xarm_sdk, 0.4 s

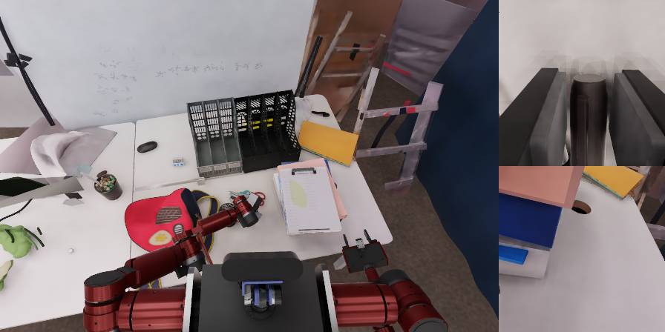R 291 -438 161, 94 0 -35, 11 -95 30, 78. L 462 -15 20, 19 -25 -95, -80 52 -29, 18. Camera -82 33 1311, 54 -2 -84, -3 -100 1
right.set_servo_cartesian([291.0, -438.5, 161.0, 139.9, -62.5, 43.7])
right.set_gripper_position(845)
left.set_servo_cartesian([461.7, -15.3, 20.4, -162.8, -5.7, -124.6])
left.set_gripper_position(201)

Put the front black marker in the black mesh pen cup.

left.set_servo_cartesian([478.0, -20.0, 96.3, -157.2, -17.2, -113.9])
left.set_gripper_position(64)
